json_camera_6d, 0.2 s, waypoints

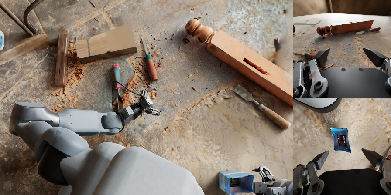R 445 359 1134, -21 17 96, -2 -99 17, 101. L 77 -7 1317, 79 -42 44, 53 83 -16, 101. Camera 1431, 0 -19 -98
{"right": {"position": [0.445, 0.359, 1.134], "rotation": [-0.976, -0.015, -0.215, -0.022, -0.986, 0.168], "gripper": 0.101}, "left": {"position": [0.077, -0.007, 1.317], "rotation": [0.300, -0.358, -0.884, 0.528, 0.834, -0.159], "gripper": 0.101}}

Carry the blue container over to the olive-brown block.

{"right": {"position": [0.444, 0.366, 1.131], "rotation": [-0.977, 0.043, -0.211, -0.083, -0.979, 0.186], "gripper": 0.101}, "left": {"position": [0.078, -0.007, 1.317], "rotation": [0.295, -0.365, -0.883, 0.530, 0.831, -0.166], "gripper": 0.101}}
